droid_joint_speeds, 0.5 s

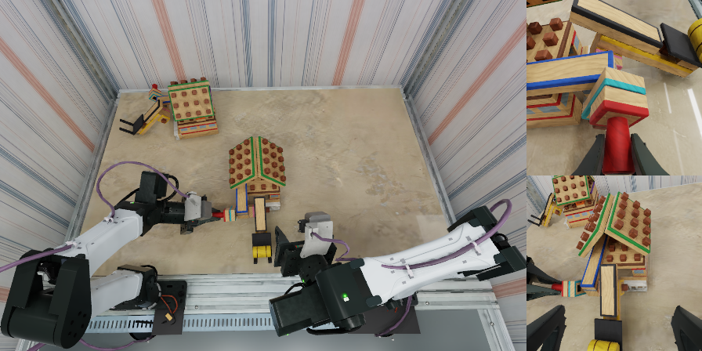R joints 106 73 63 -76 66 101, 94 -67 243, 87 27 -41, 18 -95 -24, 69. L joints -11 68 24 -16 56 66, 192 127 91, 12 -86 -49, -99 -5 -16, 17. Camera -113 -6 845, 49 0 -87, -2 -100 -1

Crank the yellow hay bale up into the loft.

[0.00, 0.00, 0.00, 0.00, 0.00, 0.00, 0.24, 0.04, 0.25, 0.23, -0.34, 0.07, 0.05, 1.00]
